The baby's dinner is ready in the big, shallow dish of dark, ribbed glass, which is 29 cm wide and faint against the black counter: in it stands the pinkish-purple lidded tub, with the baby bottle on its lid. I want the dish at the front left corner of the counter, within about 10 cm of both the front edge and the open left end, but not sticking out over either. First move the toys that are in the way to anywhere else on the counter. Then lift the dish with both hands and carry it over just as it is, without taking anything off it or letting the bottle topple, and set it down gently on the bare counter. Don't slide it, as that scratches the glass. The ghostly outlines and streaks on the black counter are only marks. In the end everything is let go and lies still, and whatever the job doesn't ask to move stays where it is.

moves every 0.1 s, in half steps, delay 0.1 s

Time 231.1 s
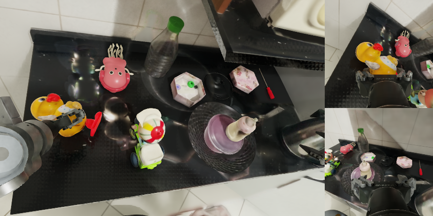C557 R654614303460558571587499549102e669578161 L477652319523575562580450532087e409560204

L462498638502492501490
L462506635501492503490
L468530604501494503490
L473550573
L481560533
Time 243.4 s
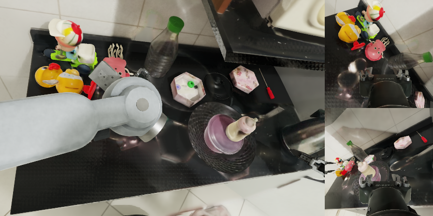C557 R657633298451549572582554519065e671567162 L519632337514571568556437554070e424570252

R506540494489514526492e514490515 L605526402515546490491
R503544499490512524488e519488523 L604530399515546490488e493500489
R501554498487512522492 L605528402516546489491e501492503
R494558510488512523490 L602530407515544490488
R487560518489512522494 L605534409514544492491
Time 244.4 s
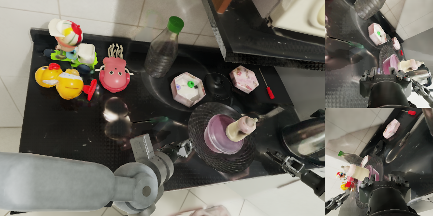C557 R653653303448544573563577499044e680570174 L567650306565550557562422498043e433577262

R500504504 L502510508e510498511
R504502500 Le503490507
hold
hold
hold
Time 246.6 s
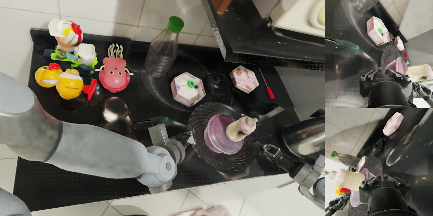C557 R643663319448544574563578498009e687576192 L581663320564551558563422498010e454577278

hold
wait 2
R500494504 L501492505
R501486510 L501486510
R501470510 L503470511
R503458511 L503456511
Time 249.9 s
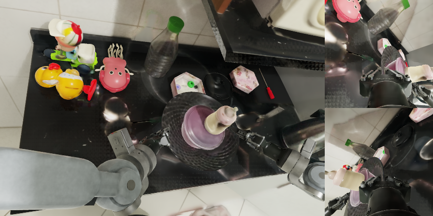C557 R610650321438543565562578508009e689572201 L548649314555550567563422507010e428565258

R394502498500486500492 L401508467497486501490
R394504498498486499492 L400508464497486501490
R394504498498484499492 L401510462497486501490
R394504498498484499492 L403510463497486501490
R395506496499484497492 L405512464497486501490
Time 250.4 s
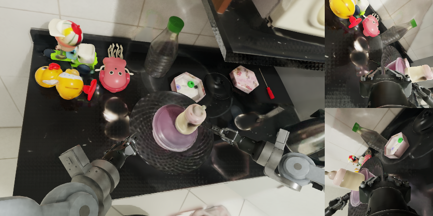C557 R583650321430543557560578515009e690562233 L523649307546550574561422514010e414562232

R395508496499484497492 L405512464497486501490
R394506498500486500492 L404510466497486501490
R395506496500486500492 L404508469498486499490
R396506499500486500492 L404508469498486499490
R395504501501486498492 L406508470498486499490
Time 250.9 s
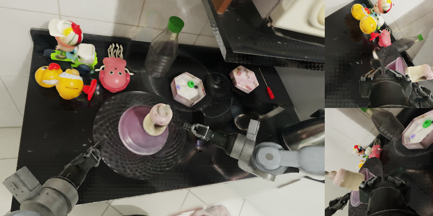C557 R557651321424543548558578522009e676555267 L499650299537550578559422521010e410563194

R397504502501486498492 L407506473498484499490
R396502503500486500492e435520571 L407504473498484499490
R395504501500486500492 L407506473499486502490e555510388
R395506501500486500492 L407508473499486502490e555510403
R420526501502488501492 L431530480498490499490
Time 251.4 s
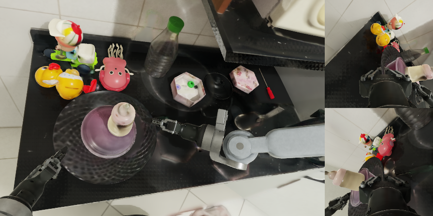C557 R530652321419544539556578529009e660559286 L475651292527550582556422529010e419566161

R445546502503492499492 L451550485498492499490
R476556497 L478558487
R493546500e463512522 L492550493
R501534503e469500517 L501538498e490516517
R502526501 L500530496e496514511
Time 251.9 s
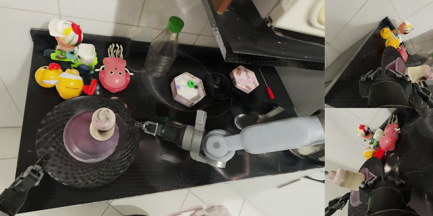C557 R520661321417543535554578531009e648565294 L467660290524550583555422531010e421568158

R502514501 L500518496
R503508499 L500512496
R502504501e487490506 L502508497
Re487488506 L500506496
L500506496
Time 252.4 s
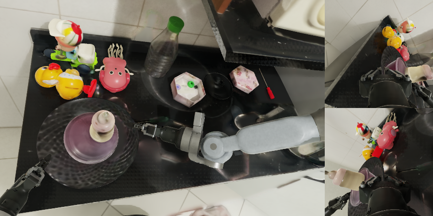C557 R520664321417543535554578532009e645565296 L467663290524550583555422531010e420570160

L500506496
L500506496
L500504496
L500504496
L502504497
L502504497
L499504497
L499504497
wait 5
R502500501500500500535 L501502498500500500533
R502500501500500500535 L501502498500500500533
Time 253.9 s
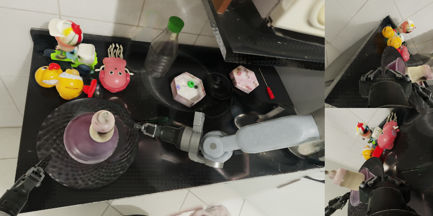C557 R520664321417543535554578532012e644564296 L467663290524551583554422532012e420570160

R499502497498500499528 L497498501502500501528
R499502495497500501509 L496498502502500501510
R499500495 L496498502
R499500495 L496498502
R498500496
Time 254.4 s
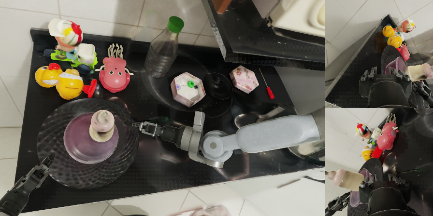C557 R521664322417543536554578532042e645564296 L467663289524550583555422531042e421569159

R498500496
R516490489 L494488483
R536482482 L488478465
R558470476 L487466443
R570462472 L484456433
R563466472 L487462439e584482406
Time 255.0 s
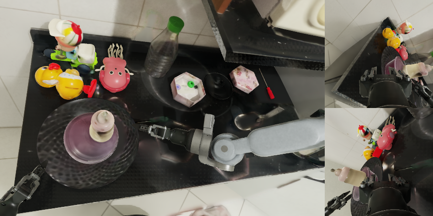C557 R529659318417543535554578532042e651560292 L464658281524550583555422531042e427566149

R551472477 L491468453e583500419
R526484488 L495478481
R508494498 L500490496
L504498500
L504498500
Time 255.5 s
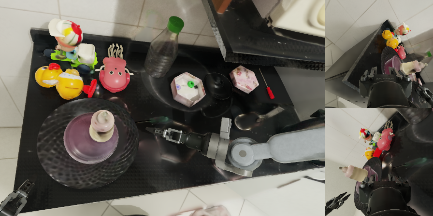C557 R537655314417544535554578531042e659555286 L461653273524550583555422531042e440563136

hold
hold
hold
hold
hold
hold
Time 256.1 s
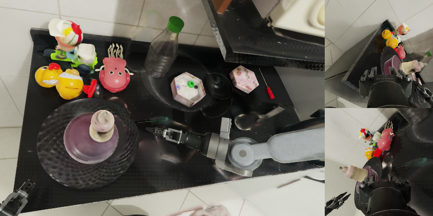C557 R537655314417543535554578531042e659555286 L462653273524550583555422531042e440563136

hold
hold
hold
hold
hold
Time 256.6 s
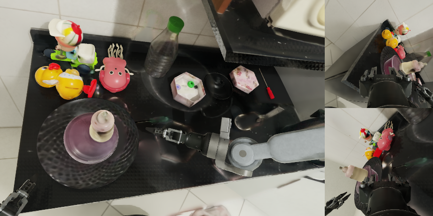C557 R537655314417543535554578531042e659555286 L462653273524550583555422531042e440563136

hold
hold
hold
hold
hold
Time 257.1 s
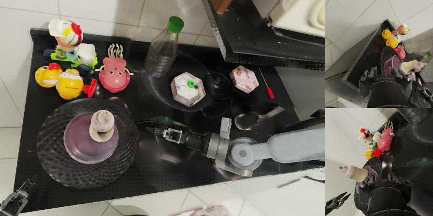C557 R537655314417543535554578531042e659555286 L462653273524550583555422531042e440563136

done
